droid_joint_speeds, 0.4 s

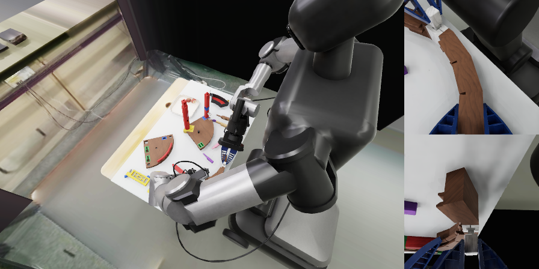R joints -44 -40 84 -107 -50 32 71, 172 72 56, -7 63 -77, -99 -11 0, 12. L joints -51 47 -93 -51 -37 -70 56, 209 184 22, -50 -59 -63, -77 64 0, 22. Camera 104 436 910, 24 -45 -86, -88 -47 0

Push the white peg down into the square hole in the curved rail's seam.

[0.01, 0.03, 0.03, 0.09, -0.03, -0.06, -0.05, 1.00, 0.00, 0.00, 0.00, -0.01, 0.00, 0.01, -0.01, 1.00]
